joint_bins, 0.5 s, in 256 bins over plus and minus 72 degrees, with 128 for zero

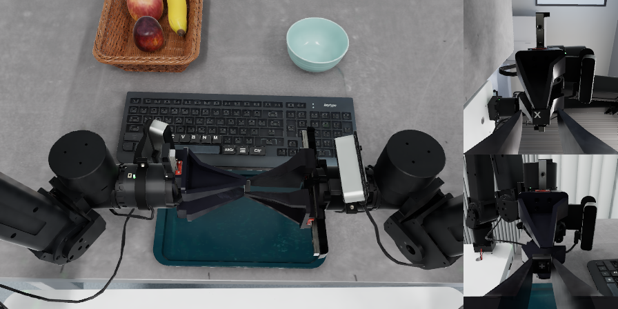R joints 33 91 12 78 -57 -1, 176 -25 155, 1 100 -1, 100 -1 -2, 14. L joints -37 96 16 81 55 -89, 177 -1 156, -1 -100 0, 1 0 100, 27. Camera -33 5 623, 48 0 -87, -1 -100 0

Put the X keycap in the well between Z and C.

128 128 128 128 128 128 21 128 126 128 124 128 129 61
